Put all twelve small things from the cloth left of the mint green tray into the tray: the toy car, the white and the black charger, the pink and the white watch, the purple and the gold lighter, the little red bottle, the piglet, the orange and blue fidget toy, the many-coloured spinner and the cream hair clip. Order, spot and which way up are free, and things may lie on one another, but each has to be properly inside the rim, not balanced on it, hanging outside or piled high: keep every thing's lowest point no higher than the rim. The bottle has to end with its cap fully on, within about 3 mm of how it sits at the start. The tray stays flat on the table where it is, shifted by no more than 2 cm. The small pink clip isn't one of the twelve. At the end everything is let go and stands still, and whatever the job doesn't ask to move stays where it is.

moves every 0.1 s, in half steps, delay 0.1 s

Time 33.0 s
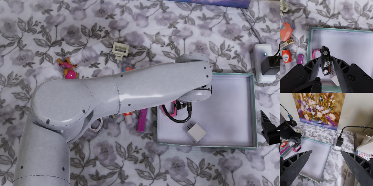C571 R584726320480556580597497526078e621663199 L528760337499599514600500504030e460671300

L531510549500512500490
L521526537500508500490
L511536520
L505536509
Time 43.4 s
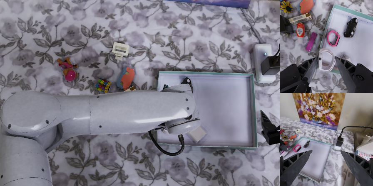C571 R584726320480556580597497526078e621663199 L519760317496599513596500528046e446678296

L564500497501490502490
L565500494500490500490
L568498492499490498490e568492502
L566500493500490500490e570490501
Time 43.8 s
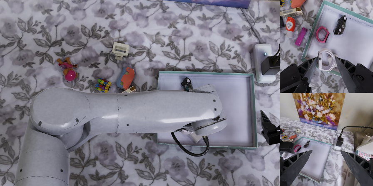C571 R584726320480556580597497526078e621663199 L532760316495599512594500535046e459678298

L564498500503490500490
L564500497503490500490
L565504494500490500490
L566506493500490500490
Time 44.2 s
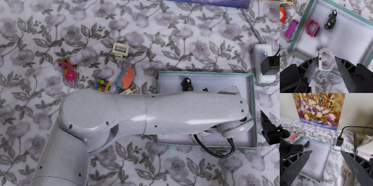C571 R584726320480556580597497526078e621663199 L545760315494599513591500542046e472677296

L539504494500492500490
L523520494
L516534500
L516536498500498500490
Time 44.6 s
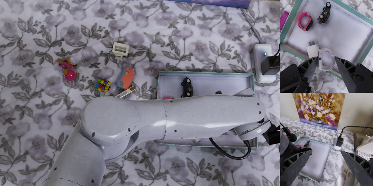C571 R584726320480556580597497526078e621663199 L553763314494599512589500546046e481679293

L509530498
L503524500
L498520501
L498516501
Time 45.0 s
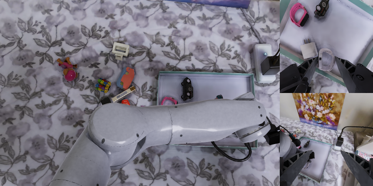C571 R584726320480556580597497526078e621663199 L554769314494599512588500547046e484682291

L500514500
L501514502
L501514502
L500512500
